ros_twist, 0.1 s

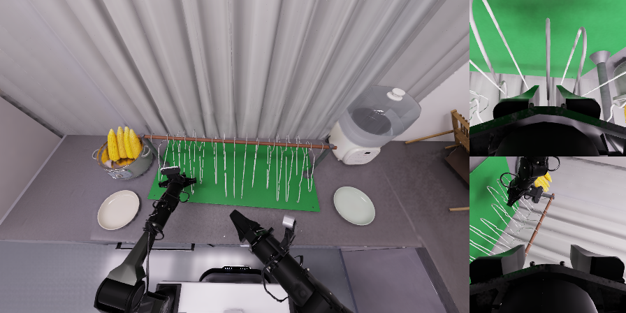R 237 -21 418, 73 64 -24, 1 33 94, 60. L 492 256 150, 79 10 -61, -13 99 -1, 21. Camera 150 -9 865, 53 0 -85, 0 -100 0

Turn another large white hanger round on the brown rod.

right_twist: {linear: {x: 0.000, y: 0.000, z: 0.000}, angular: {x: 0.00, y: 0.00, z: 0.00}}
right_gripper: {position: 0.060}
left_twist: {linear: {x: 0.000, y: 0.000, z: 0.000}, angular: {x: 0.00, y: 0.00, z: 0.00}}
left_gripper: {position: 0.018}
